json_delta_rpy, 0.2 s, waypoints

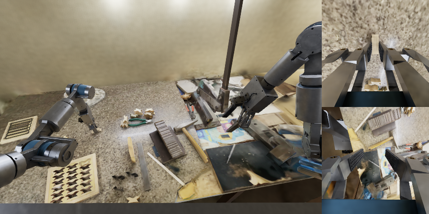R 436 -270 327, 14 19 -97, 99 0 14, 59. L 631 408 25, 12 4 -99, 93 35 13, 17. Base. Camera 50 -4 806, 71 0 -71, 0 -100 0

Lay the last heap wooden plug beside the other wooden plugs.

{"right": {"grip": 0.64}, "left": {"position": {"x": -0.3, "y": 0.7, "z": 9.6}, "rotation": {"roll": 0.0, "pitch": 0.1, "yaw": 0.1}, "grip": 0.00}}
